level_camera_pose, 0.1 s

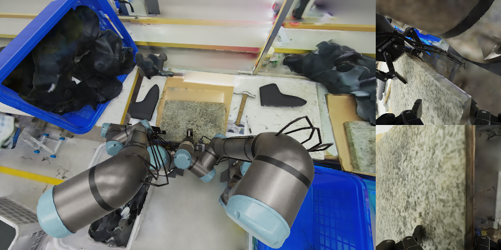R -54 932 269, 7 82 56, -9 57 -82, 67. L -223 912 276, 80 59 7, -56 79 -25, 67. Camera 981, -7 94 35, 100 8 0
R487733317507582556491557418067 L444728319580559507444579475067

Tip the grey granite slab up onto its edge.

R486730318506584553491554416026 L444725320580560504443577471066
